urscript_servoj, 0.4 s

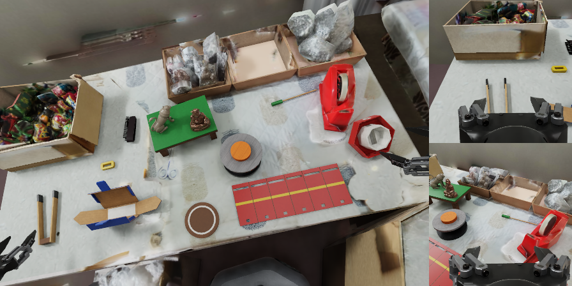R joints -131 49 108 122 51 -35 -54, 302 -447 250, 75 31 -58, 39 -92 0, 90. L joints 130 -34 -88 -109 -64 26 14, 402 544 142, 79 -6 -61, -7 -100 0, 76. Camera 137 -56 851, 45 0 -89, -27 -95 -14
servoj([-2.2835, 0.8603, 1.8911, 2.1242, 0.8906, -0.6104, -0.9482]) # right
rq_move(0) # right
servoj([2.2721, -0.5956, -1.5310, -1.9057, -1.1234, 0.4513, 0.2363]) # left
rq_move(40) # left

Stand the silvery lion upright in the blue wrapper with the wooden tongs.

servoj([2.1221, -0.4221, -1.1684, -1.7197, -1.2025, 0.2525, 0.0770]) # left
rq_move(42) # left
